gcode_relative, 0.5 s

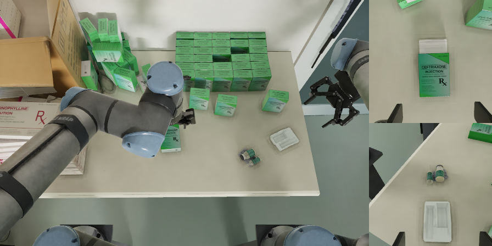R 390 -402 144, -31 58 -75, 89 46 0, 87. L 346 46 151, 9 1 -100, 8 -100 0, 88. Camera -16 12 965, 42 -1 -91, 0 -100 1

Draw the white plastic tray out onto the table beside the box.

T1 G91 G1 X-0.7 Y0.0 Z-1.3 A0.1 B-0.1 C0.0 S87.6
T2 G91 G1 X0.0 Y0.0 Z0.0 A0.0 B0.0 C0.0 S87.1
